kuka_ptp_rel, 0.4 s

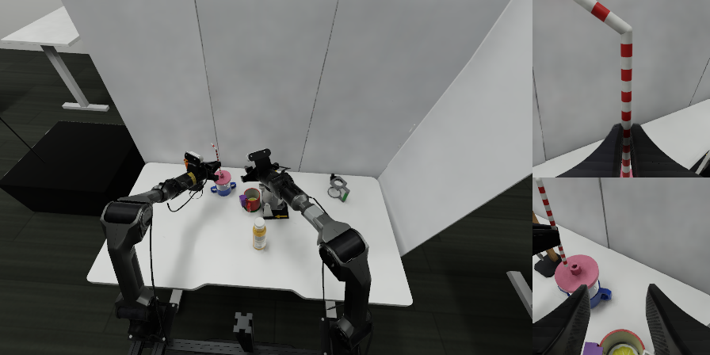R joints 38 115 -95 -6 16 6, 483 36 261, 71 51 -48, 57 -82 -3, 38. L joints 0 114 -68 54 -41 -46, 534 189 202, 81 -53 -23, -52 -85 14, 5. Camera -116 -43 938, 63 3 -77, 8 -100 3

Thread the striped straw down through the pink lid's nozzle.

R: GRIP(38.6)
L: PTP_REL {A1 1.00, A2 4.17, A3 -0.59, A4 0.10, A5 -5.28, A6 4.73}
L: GRIP(0.0)
